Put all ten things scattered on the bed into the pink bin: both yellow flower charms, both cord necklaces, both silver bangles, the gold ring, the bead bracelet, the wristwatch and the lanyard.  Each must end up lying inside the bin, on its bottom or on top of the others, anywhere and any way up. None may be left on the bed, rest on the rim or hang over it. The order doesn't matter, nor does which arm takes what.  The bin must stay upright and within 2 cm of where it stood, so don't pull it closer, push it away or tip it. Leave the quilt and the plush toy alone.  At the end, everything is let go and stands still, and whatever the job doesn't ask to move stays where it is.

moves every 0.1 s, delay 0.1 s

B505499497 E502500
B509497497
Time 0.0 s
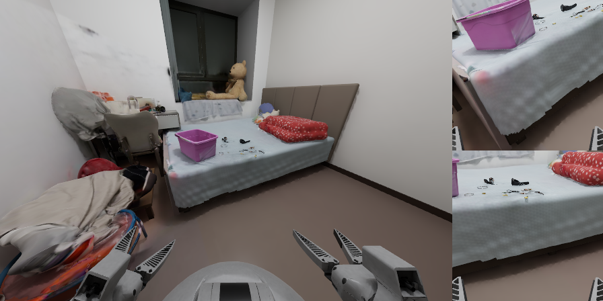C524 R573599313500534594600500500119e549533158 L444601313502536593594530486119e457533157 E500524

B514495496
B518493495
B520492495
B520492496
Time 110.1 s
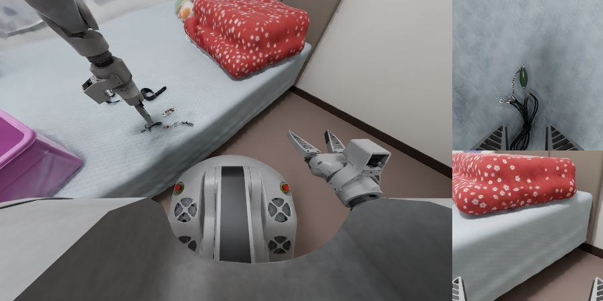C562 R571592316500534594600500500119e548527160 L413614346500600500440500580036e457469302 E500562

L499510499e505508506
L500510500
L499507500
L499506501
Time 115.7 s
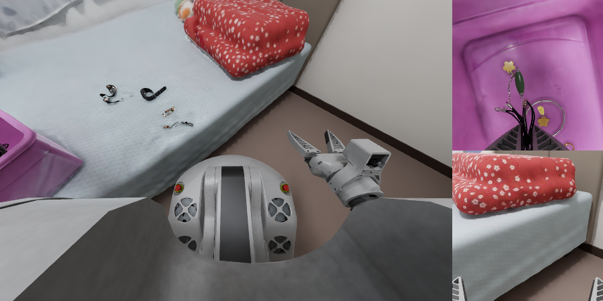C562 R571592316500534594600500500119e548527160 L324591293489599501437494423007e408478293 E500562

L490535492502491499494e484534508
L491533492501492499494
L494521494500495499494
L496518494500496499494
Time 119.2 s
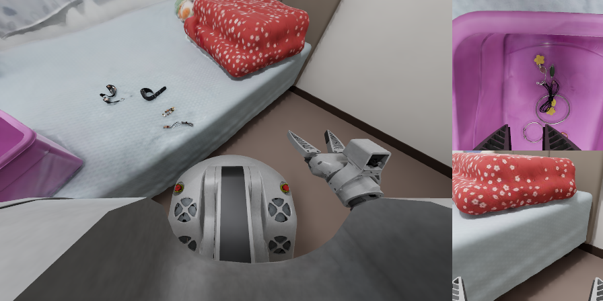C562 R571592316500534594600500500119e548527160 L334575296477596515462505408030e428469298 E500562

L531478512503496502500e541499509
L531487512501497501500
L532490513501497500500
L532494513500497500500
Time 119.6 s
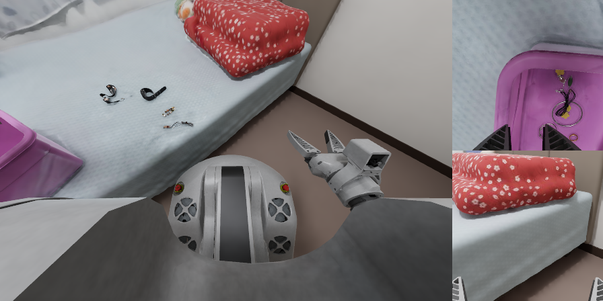C562 R571592316500534594600500500119e548527160 L347566301474595518467508406030e444467300 E500562

L532497513500497500500
L533501513499497499500
L533503513499496498500
L533505514498497498500
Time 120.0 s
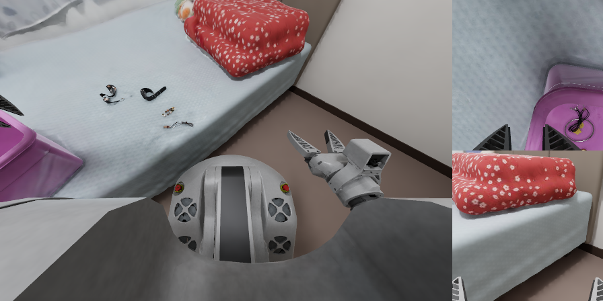C562 R571592316500534594600500500119e548527160 L360566307474595517471509405030e457470302 E500562

L532506513498497498500
L532508513498497498500
L531510512497497497500
L531510514498497497500
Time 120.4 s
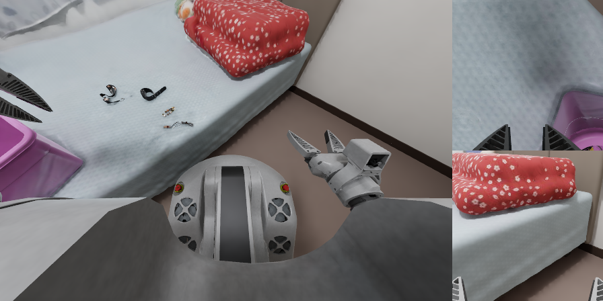C562 R571592316500534594600500500119e548527160 L373569313477597513476507403030e466474303 E500562

L528505516500496497500e509464462
L526505515500496497500
L526508514500497497500
L528512513498497497500e506492488
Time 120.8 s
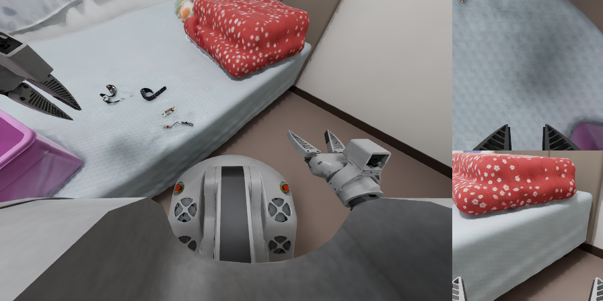C562 R571592316500534594600500500119e548527160 L386574319482598510481506402030e470464293 E500562

L527511513499496496500
L526512513499497496505
L528515511498498496505e503500498
L527515512498497496500
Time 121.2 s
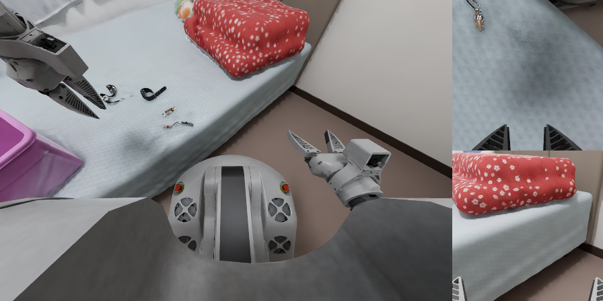C562 R571592316500534594600500500119e548527160 L398579325488599507485505401033e473464291 E500562

L526515512498497495500
L526517511497498496500e498501501
L527517512498499496500e496497499
L524514515499498495500
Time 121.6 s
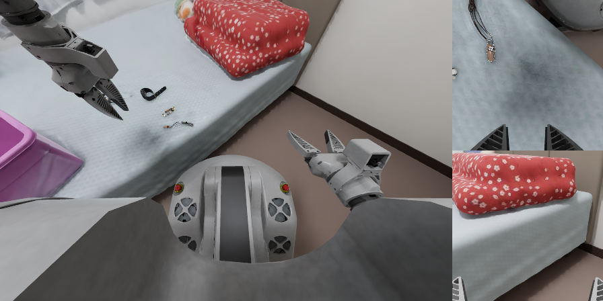C562 R571592316500534594600500500119e548527160 L410586331494600504489503401034e474465292 E500562

L525515514499498495500
L525518512498498495500
L525518512498498495500e487496502
L526519512498499494500e482493501
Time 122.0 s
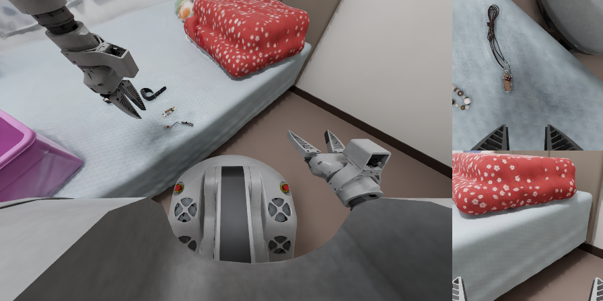C562 R571592316500534594600500500119e548527160 L421593336502600502491502400034e473466294 E500562

L524515515499498494500
L525517514499498494500
L523517511499499494500e484500506
L515512506499499496500e481495501
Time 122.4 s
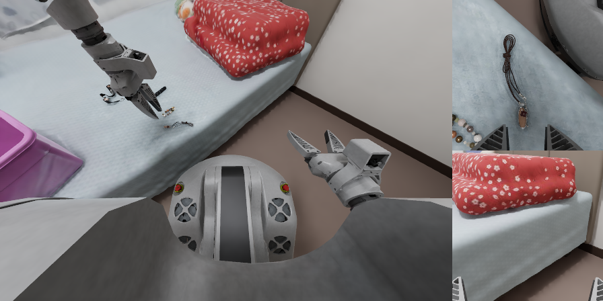C562 R571592316500534594600500500119e548527160 L432599342510599501492502400034e468466296 E500562

L510508506499499497500
L511507506499499497500
L512509506499499497500
L510508504e490500502
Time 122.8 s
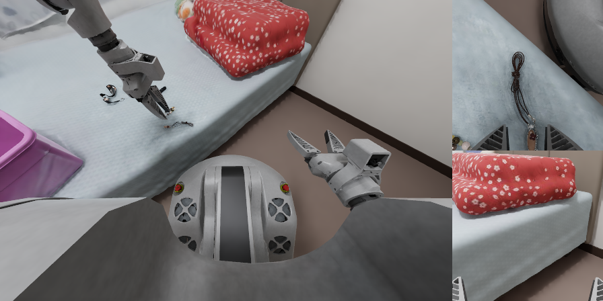C562 R571592316500534594600500500119e548527160 L437603345515599500493501400034e463466297 E500562

L508506503499500498500e489498501
L504503503
L504504501
L505504500499500499500
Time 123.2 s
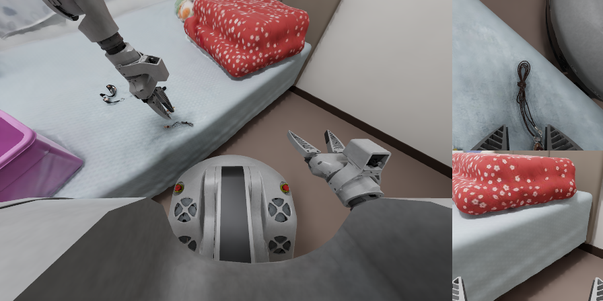C562 R571592316500534594600500500119e548527160 L440605347518598499493501400034e461466298 E500562

L504503502
L505503502
L505503501499499499500
L503502500
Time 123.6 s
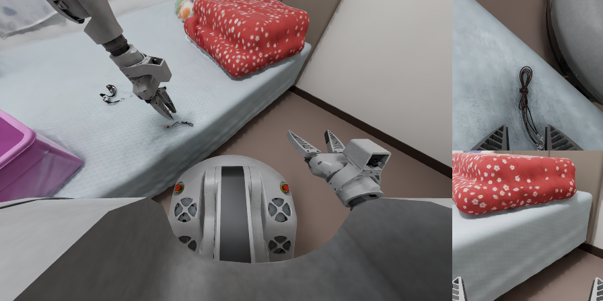C562 R571592316500534594600500500119e548527160 L442606348519598499494500400034e461467299 E500562

hold
hold
hold
hold
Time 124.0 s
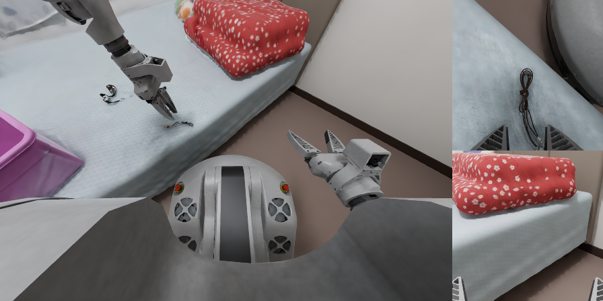C562 R571592316500534594600500500119e548527160 L442607348519598498494500400034e461468300 E500562

hold
L509503500500501500500
L518507500
L519514500500502500500
L513518499500503500500
